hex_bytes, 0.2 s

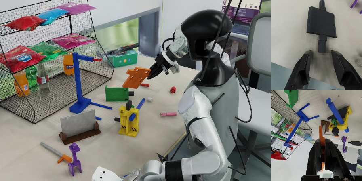R 49 500 1013, -70 72 1, 38 38 -84, 8. L -105 698 591, -67 71 22, 29 -2 96, 37. Camera 710, 0 49 87, 100 0 0

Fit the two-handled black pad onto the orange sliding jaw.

800800800800800800FFF801801804800800800905
